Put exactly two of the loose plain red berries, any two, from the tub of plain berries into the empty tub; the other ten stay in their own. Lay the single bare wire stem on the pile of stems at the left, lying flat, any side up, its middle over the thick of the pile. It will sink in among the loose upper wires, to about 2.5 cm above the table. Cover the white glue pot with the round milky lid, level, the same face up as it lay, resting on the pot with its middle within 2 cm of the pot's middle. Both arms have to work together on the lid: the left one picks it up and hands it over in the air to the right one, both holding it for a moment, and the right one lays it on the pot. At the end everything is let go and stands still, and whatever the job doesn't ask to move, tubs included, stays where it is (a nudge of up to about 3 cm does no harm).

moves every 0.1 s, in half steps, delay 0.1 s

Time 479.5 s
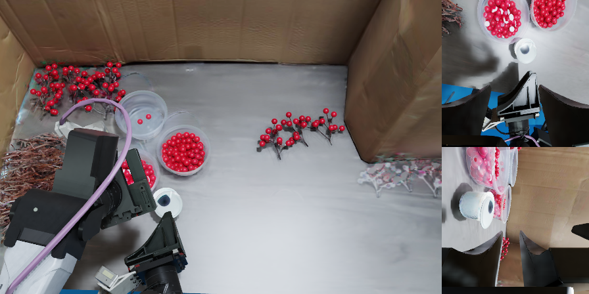C566 R480692306468518593490402516026 L467675307506589546594479528076

R504462490502502510500
R501480490500502508500
R500484492502502507500
R500484492500502508500
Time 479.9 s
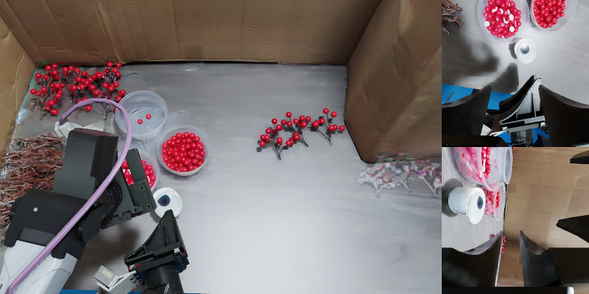C566 R481689305469518593491402516026 L467675307506589546594479528076

R500482492500500508500
R500484494500500508500
R500488497
R501496499
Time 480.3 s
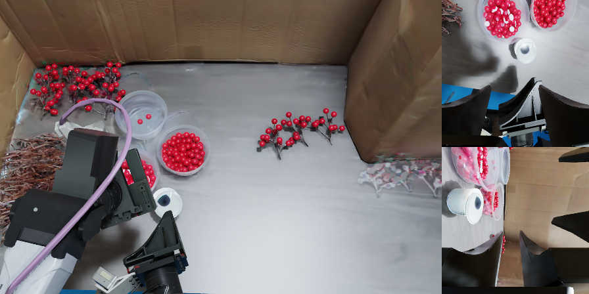C566 R481687305468516593494401515026 L467675307506589546594479528076

hold
hold
hold
hold
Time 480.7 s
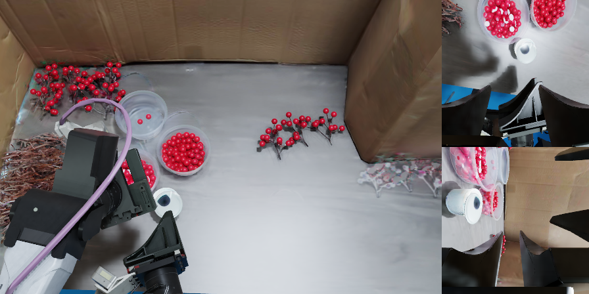C566 R481687305468516593495401516026 L467675307506589546594479528076

hold
hold
hold
hold
